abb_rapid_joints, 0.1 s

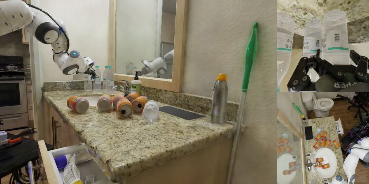R joints -24 61 42 -88 10 193 -52, 875 99 106, 79 32 -52, -38 93 0, 79. Camera -294 -838 211, 92 38 -15, 38 -92 3
MoveAbsJ [-24.1,60.6,41.8,-87.7,9.6,192.8,-52.1], vmax, fine, tool0;
g_MoveTo 78.7;

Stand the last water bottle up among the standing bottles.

MoveAbsJ [-26.8,53.4,42.1,-95.2,11.7,192.3,-50.8], vmax, fine, tool0;
g_MoveTo 83.9;
